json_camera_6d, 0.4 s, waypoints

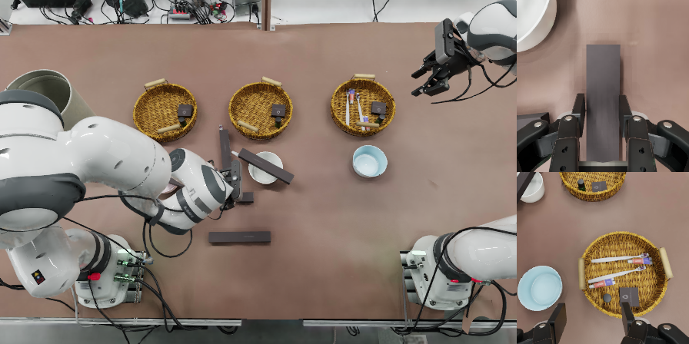R 475 -265 930, -40 26 88, 16 -92 35, 60. L -80 85 1068, 36 33 87, 2 93 -36, 34. Camera 1054, -1 -35 -94
{"right": {"position": [0.475, -0.265, 0.930], "rotation": [-0.900, -0.286, -0.330, 0.164, -0.922, 0.350], "gripper": 0.060}, "left": {"position": [-0.080, 0.085, 1.068], "rotation": [0.931, -0.146, -0.335, 0.017, 0.933, -0.359], "gripper": 0.034}}

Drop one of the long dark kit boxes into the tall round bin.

{"right": {"position": [0.475, -0.264, 0.930], "rotation": [-0.900, -0.283, -0.332, 0.162, -0.923, 0.348], "gripper": 0.060}, "left": {"position": [-0.077, 0.086, 1.068], "rotation": [0.935, -0.147, -0.322, 0.025, 0.935, -0.354], "gripper": 0.000}}
